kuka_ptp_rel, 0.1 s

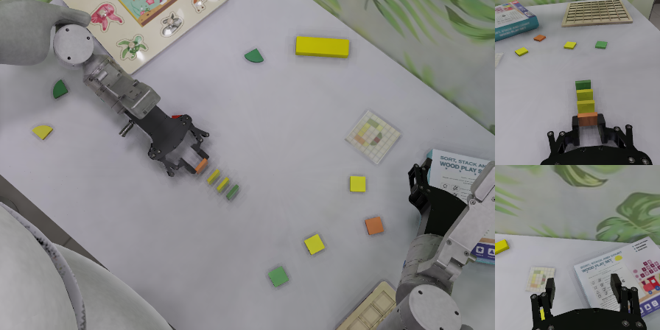R joints -7 19 -2 -126 30 61 -10, 462 -205 193, 80 16 -57, 17 -98 -3, 71. L joints -47 54 103 -75 -47 -38 -42, 290 118 28, -1 -93 -38, -100 1 0, 24. Camera 166 -95 1004, 17 14 -98, 63 -77 0

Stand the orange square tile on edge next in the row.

L: PTP_REL {A1 0.16, A2 -0.22, A3 0.00, A4 0.29, A5 0.06, A6 -0.11, A7 0.09}
L: GRIP(16.1)
